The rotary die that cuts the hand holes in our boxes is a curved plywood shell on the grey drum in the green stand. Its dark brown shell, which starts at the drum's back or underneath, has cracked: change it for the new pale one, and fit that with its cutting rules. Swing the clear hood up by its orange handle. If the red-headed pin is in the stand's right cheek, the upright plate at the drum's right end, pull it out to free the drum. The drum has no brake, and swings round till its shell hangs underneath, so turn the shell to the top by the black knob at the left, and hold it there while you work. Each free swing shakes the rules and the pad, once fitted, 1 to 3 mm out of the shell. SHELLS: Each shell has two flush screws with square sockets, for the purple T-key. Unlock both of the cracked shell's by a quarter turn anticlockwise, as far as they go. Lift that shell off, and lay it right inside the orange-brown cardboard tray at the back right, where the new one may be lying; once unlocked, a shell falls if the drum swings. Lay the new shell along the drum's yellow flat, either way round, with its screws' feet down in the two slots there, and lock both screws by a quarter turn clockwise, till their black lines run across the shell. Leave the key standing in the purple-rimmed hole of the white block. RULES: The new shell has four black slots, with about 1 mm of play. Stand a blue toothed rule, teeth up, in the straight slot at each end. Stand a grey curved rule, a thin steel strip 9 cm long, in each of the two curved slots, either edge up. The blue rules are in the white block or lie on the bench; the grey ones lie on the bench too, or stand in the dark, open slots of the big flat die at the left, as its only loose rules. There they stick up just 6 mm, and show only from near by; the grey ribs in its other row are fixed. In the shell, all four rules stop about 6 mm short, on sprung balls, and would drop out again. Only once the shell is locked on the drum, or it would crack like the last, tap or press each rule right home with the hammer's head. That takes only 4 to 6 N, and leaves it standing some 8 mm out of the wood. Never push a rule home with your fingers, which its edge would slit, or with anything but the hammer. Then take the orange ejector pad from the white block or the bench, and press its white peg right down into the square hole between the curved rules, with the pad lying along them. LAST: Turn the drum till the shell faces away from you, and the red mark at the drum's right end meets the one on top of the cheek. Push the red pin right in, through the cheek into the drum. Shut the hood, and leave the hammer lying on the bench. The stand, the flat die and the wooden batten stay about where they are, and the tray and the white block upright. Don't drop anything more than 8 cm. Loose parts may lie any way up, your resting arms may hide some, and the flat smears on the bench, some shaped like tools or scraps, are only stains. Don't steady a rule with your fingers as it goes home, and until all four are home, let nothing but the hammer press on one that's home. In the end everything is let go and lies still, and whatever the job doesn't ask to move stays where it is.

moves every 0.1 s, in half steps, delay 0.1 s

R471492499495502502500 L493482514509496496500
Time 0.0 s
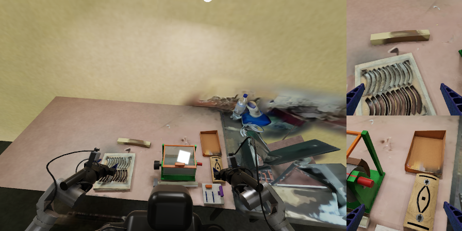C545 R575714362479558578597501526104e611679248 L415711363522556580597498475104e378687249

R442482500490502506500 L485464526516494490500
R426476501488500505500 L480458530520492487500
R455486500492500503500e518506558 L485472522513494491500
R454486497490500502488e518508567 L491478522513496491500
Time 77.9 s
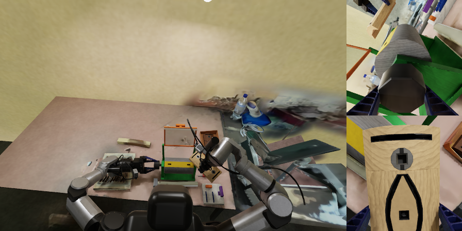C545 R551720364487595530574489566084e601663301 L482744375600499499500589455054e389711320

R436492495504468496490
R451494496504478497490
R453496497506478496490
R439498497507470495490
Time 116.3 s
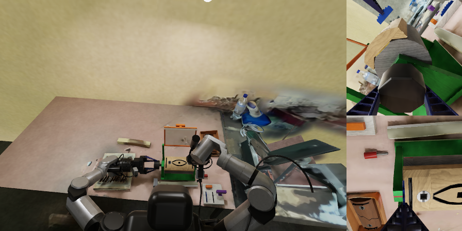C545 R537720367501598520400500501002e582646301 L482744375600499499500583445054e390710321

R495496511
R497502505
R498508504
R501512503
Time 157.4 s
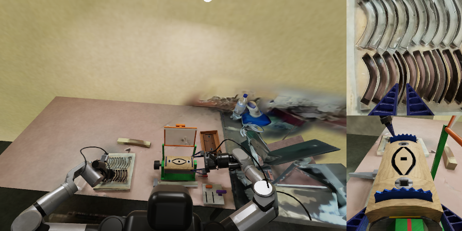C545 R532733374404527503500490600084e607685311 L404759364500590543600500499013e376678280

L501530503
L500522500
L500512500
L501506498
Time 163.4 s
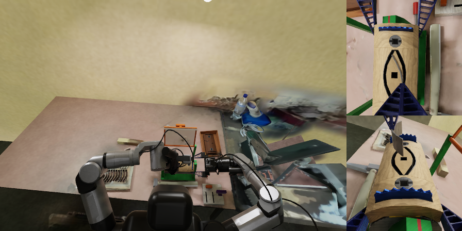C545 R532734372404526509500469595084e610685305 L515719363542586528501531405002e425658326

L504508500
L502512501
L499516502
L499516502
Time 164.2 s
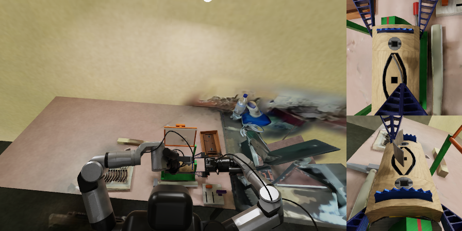C545 R532734372404526509500469595084e610685305 L516722364543586528500531405002e425659327

L501504498
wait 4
L499508497496502500499
L499512497492504498499
L501512503
L500510504
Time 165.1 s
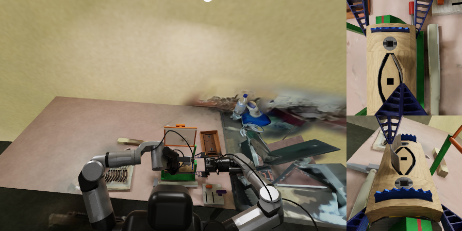C545 R532734372404526509500469595084e610685305 L516724363543587525498528404002e425661328

L501506503
L499504502
L499504502
L501504503
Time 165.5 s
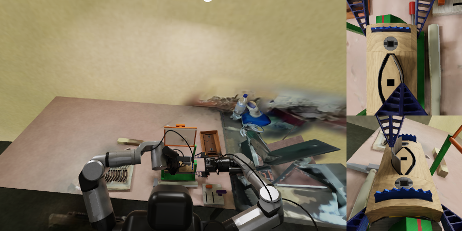C545 R532734372404526509500469595084e610685305 L516725364544586524499528404002e425661328

L500502504
L501506503
L499510502
L499510502
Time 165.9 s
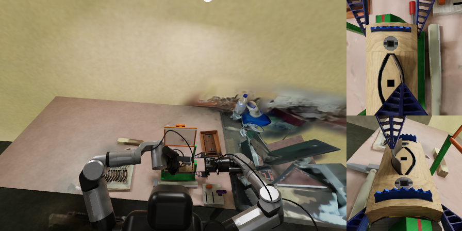C545 R532734372404526509500469595084e610685305 L516726364544587524498528404002e425662329

L499504502
hold
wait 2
L500500500500500500514
L500500500500500500510
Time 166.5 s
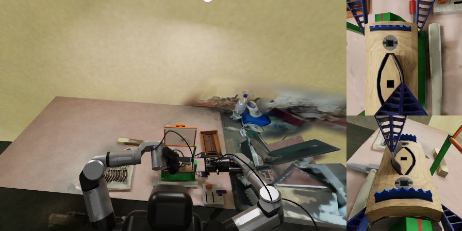C545 R532734372404526509500469595084e610685305 L516727364544587524498528404003e425662329

L500500500500500500507
hold
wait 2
L500488496
L500474491
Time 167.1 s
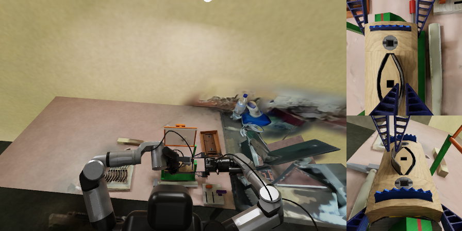C545 R532734372404526508500469595084e610685305 L516727364544587524498528404011e425662329

L502462492
L502460492
L500476496
L501490498
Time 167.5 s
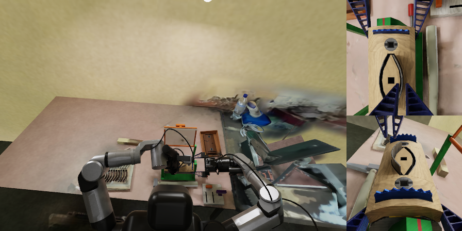C545 R532734372404526508500469595084e610685305 L516721362544587524498527404011e425660327

hold
hold
L475490501492486503500
L453482501483474503500
L437482506480468504500
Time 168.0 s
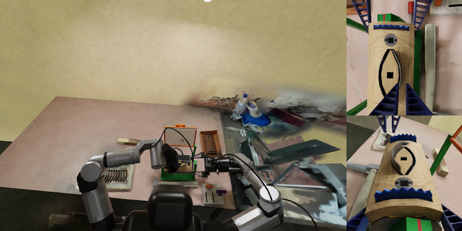C545 R532734372404526508500469595084e610685305 L513720362541588523504523403011e424659327

L430492506480468504500
L428502505482468505500
L428508505482470505500
L447508503487480505500
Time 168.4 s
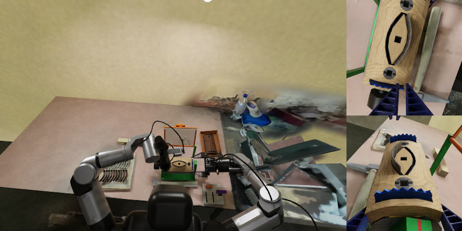C545 R532734372404526508500469595084e610685305 L499719362534592519526510404011e419659324

L448512506489482504500
L438520503487478505500
L438520503487478505500
L441522502487478505500
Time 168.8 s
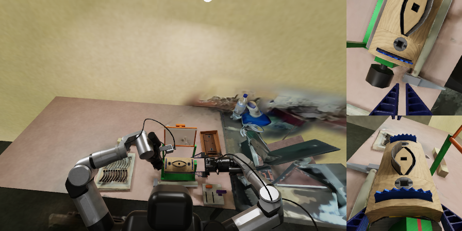C545 R532734372404526508500469595084e610685305 L487722363528595515540503408011e414660323

L435526501484476505500
L439526501484480505500
L441524502486478506500
L436526504486474506500
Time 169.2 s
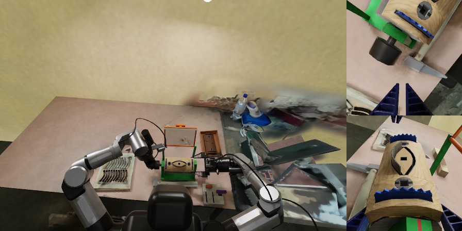C545 R532734372404526508500469595084e610685305 L475726364523597509553495415011e409662322

L445522502487480505500
L445524502487478505500
L438526503486474506500
L447522503486478506500
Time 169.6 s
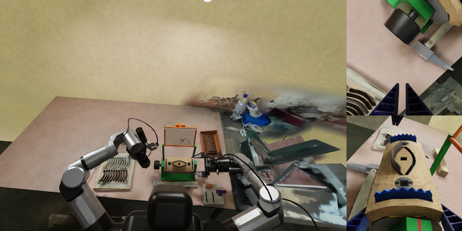C545 R532734372404526508500469595084e610685305 L463731364518598503566490426011e406664321

L449522504486480506500
L440526504485476508500
L449524504488478505500
L449522504488478505500
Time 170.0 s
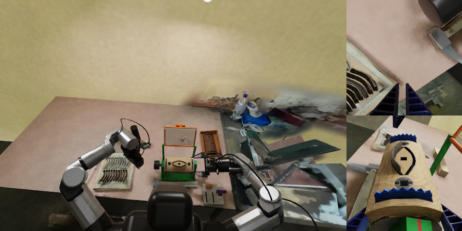C545 R532734372404526508500469595084e610685305 L452736365513599495578487438011e404667321

L440526504485474508500
L448524501487478507500
L450524502487478507500
L440528504487474509500
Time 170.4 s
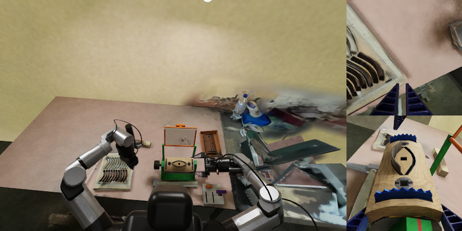C545 R532734372404526508500469595084e610685305 L442741365510599488587486452011e402669322

L452526503487480507500
L456524503487480507500
L454524502487476509500
L459524502489478508500
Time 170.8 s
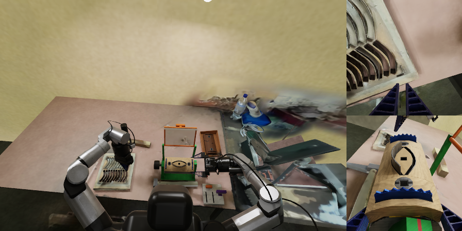C545 R532734372404526508500469595084e610685305 L432746366506598481594488468011e403672324

L470520503491482509500e516500512
L472518502491482509500e520500514
L474514503491484509500
L481510502492486507500
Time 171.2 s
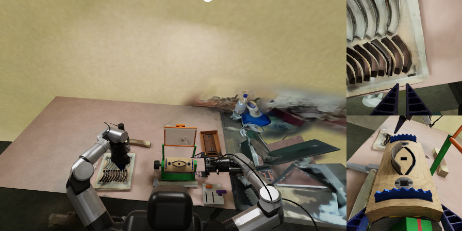C545 R532734372404526508500469595084e610685305 L425750366503597474598492481011e405673326

L488508501496492504500
L491506500498492504500
L491508500496490504500
L490508502495488506500e517498511
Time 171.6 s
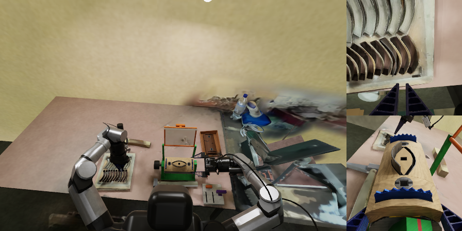C545 R532734372404526508500469595084e610685305 L423751366502596472599495488011e406674328

L491508500495488506500e520496510
L487506503496490507500
L489506504496490507500
L495504502498494504500
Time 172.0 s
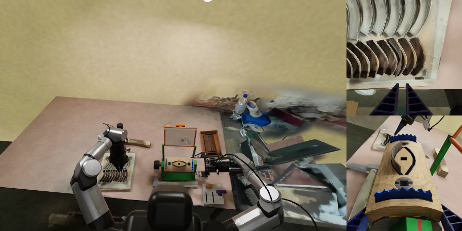C545 R532734372404526508500469595084e610685305 L421753366500595468600499496011e409675330

hold
hold
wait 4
L500526496499498502500
L500550491497494501500
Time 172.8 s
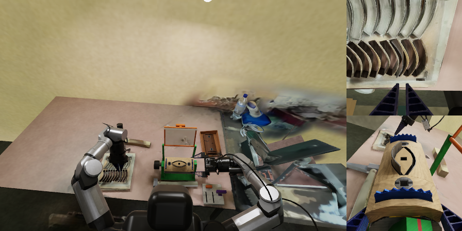C545 R532734372404526508500469595084e610685305 L421754367499595468600500498011e410675331

L497552487
L498542490
L500530496
L499522497
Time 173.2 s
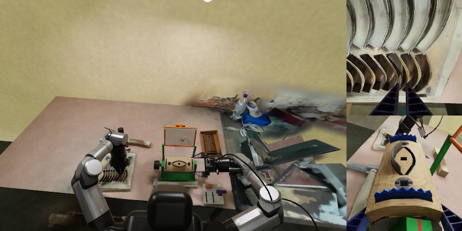C545 R532734372404526508500469595084e610685305 L421763365500594467600500500011e409678331

L500512500
L501504498
L500502500500500500489
L500500500500500500489
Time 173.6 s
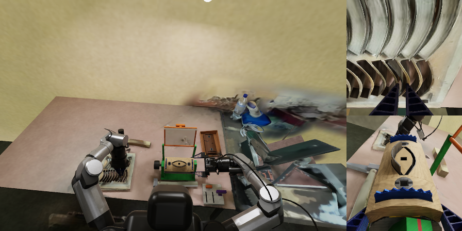C545 R532734372404526508500469595084e610685305 L421765365500594467600500500007e408679332

hold
hold
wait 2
L500486500
L500472500
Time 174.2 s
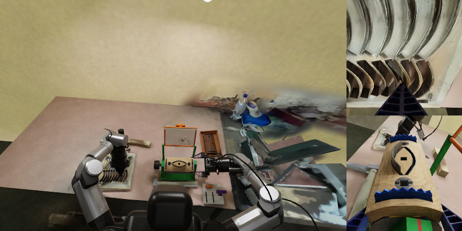C545 R532734372404526508500469595084e610685305 L421765365500594467600500500002e408679331

L501456503
L501450503
L502468505
L501488503
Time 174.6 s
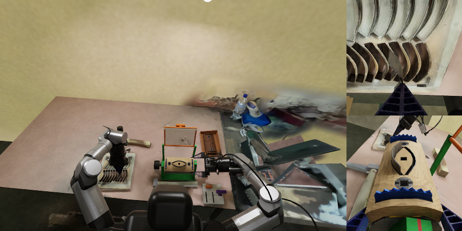C545 R532734372404526508500469595084e610685305 L420757365500594466600500501002e408676330

hold
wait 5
R500502496515500501490 L510490503510488498500
R500504491529500501490 L518482504520474496500
R499502493517502502490 L531470504524470492500
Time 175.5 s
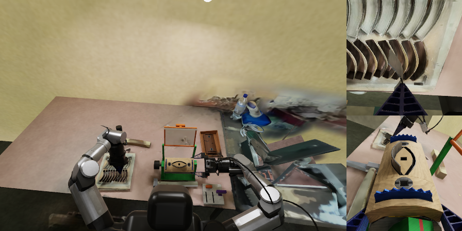C545 R532734371404525510499461592084e611685304 L422755365503596471600499508002e406674327

L539466502522472491500
L549458504521472490500
L555454505520474487500
L538468503512486490500
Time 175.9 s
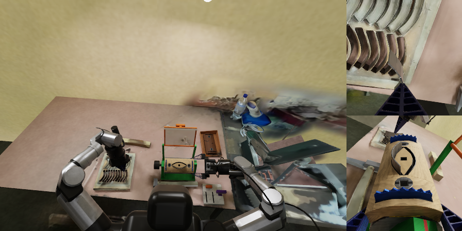C545 R532734371404524512500457590084e612685302 L430748366514598489595490529002e399668318

L538470501509486491500
L549462504512476490500
L547464505512482490500
L547464503509482491500
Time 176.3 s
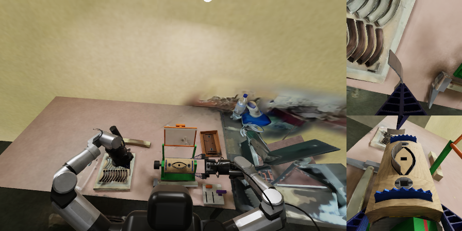C545 R532734371404524512500457590084e612685302 L439741367521598499589481541001e396665312

L552460503509476491500
L552460503509480491500
L553462502508480493500
L557460502507476495500
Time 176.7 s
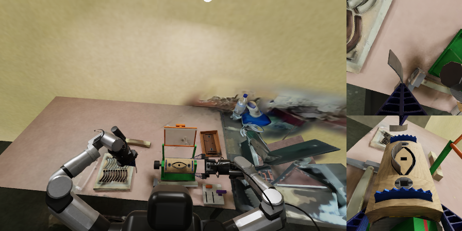C545 R532734371404524512501457590084e612685302 L449733368526596509580473554001e395662309

L557460502507480495500
L557464502506480496500
L560462501504476496500
L560462501506478496500
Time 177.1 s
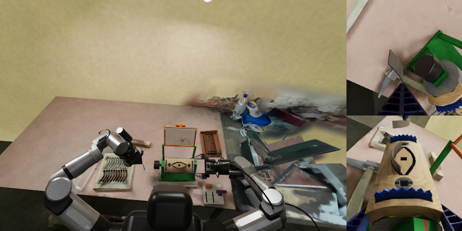C545 R532734371404524512501457590084e612685302 L460725368528595517568468566001e398658308

L560464501506478496500
L563466500504478497500
L565466499504478497500
L569468501504476496500
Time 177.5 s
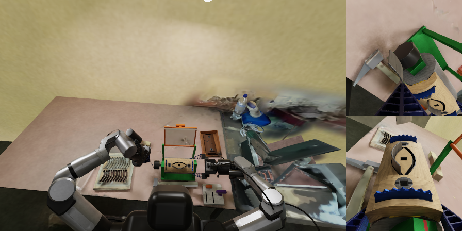C545 R532734371404524512501457590084e612685302 L472718368526593524555465576001e405653307

L569470501504476496500
L569472501503478495500
L544480502502486496500
L546486503503488495500
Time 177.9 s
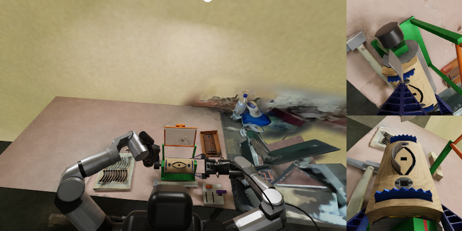C545 R532734371404524512501457590084e612685302 L485713368525592530541462583001e415647307

L562486502502480492500
L574484499503478490500
L547488501503488495500e530492506
L546500503502488492500e527498509
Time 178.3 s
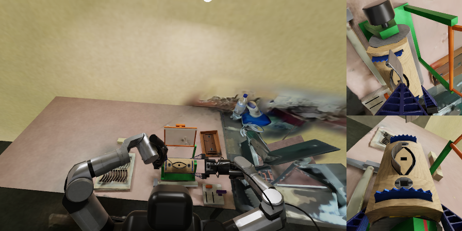C545 R532734371404524512501457590084e612685302 L497710368525590534528459587001e423643307

L561508503500480487500
L567510500502480487500
L538506501501490494500
L524516501501492494500
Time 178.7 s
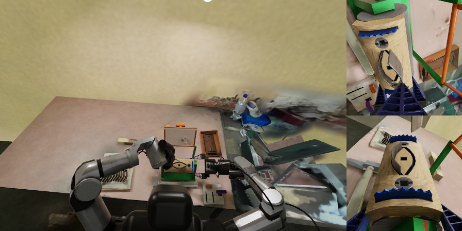C545 R532734371404524512501457590084e612685302 L508711368528588538514457589001e430642308

L526526502498488490500
L526530497497490492500e513504511
L521522499499492493500e507506513
L519520498499494493500
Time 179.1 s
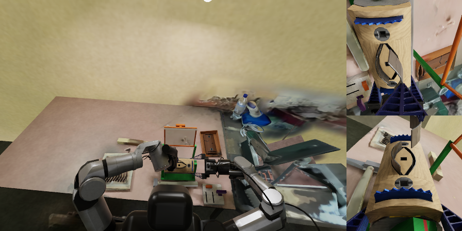C545 R532734371404524512501457590084e612685302 L513715368530586540504457590001e433642308

L514518498500494496500
L507512499
L504510502
L502510505e495510515
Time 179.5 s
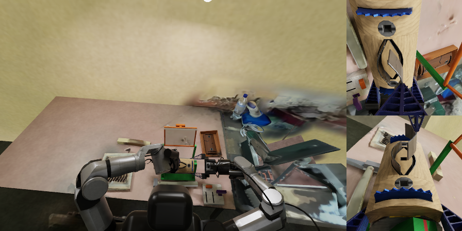C545 R532734371404524512501457590084e612685302 L516718368532586541500457590001e434642309

L499512506e493512519
L501512503
L500512504
L501510503
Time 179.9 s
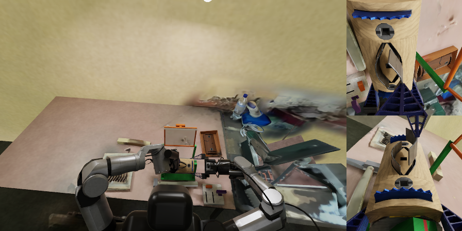C545 R532734371404524512501457590084e612685302 L516720369531585541500456590001e434644311

L499508502
L499504502
hold
hold
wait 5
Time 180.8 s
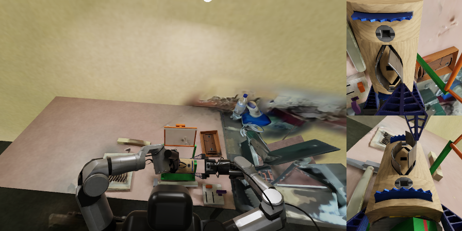C545 R532734371404524512501457590084e612685302 L516721369531586541500457590002e434644312

L503506499498502499500
L504512500496504498500
L504514502
L503510504
L502506501
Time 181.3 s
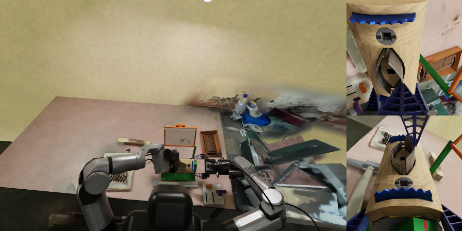C545 R532734371404524512501457590084e612685302 L516723369533586539502458591002e434645313

L499504502
Le491510513
L499502502e490512515
L501500503
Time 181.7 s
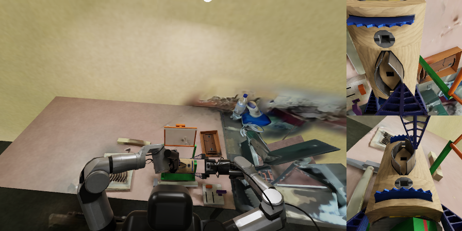C545 R532734371404524512501457590084e612685302 L516724370532586539502458591002e433646315

L501504503
L501506503
L500506500
hold
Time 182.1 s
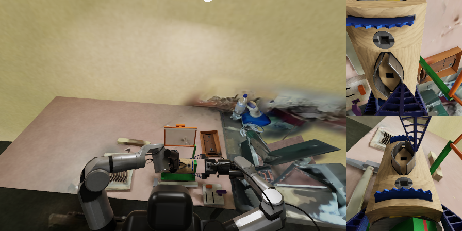C545 R532734371404524512501457590084e612685302 L516725370533586539502458591002e433647316

hold
hold
hold
L500500500500500500514
L500500500500500500510
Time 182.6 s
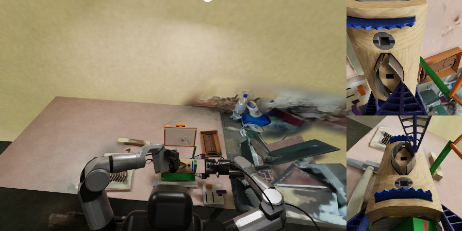C545 R532734371404524512501457590084e612685302 L516725371533586539502458591003e433647316

L500500500500500500507
hold
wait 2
L501488494
L499476488
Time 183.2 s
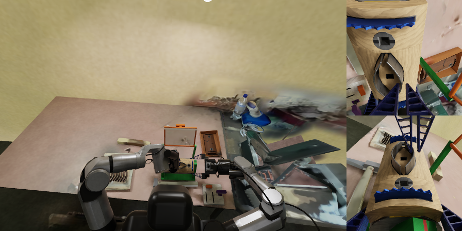C545 R532734371404524512501457590084e612685302 L516725370533586539501458591011e433647316

L501464485
L502462487
L504476493
L503490499
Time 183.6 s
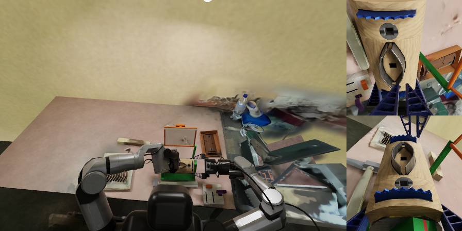C545 R532734371404524512501457590084e612685302 L516720368532586539502458591011e431646314

hold
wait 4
R500498504485500499490 L495486511511510492500
R499496511469500500490 L489476521522520487500
R500496513464500500490 L477478524525522486500
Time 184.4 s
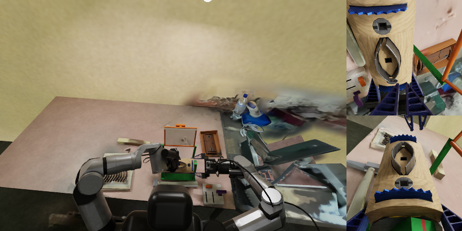C545 R532734371404525510501465594084e611685304 L516716369538582543504452588011e428646313

R500498513464500500490 L473484522524522487500
R500498513464498500490 L471484523526522488500
R501498516464498500490 L470484525528522489500
R501500516465500498490 L465486525528520489506
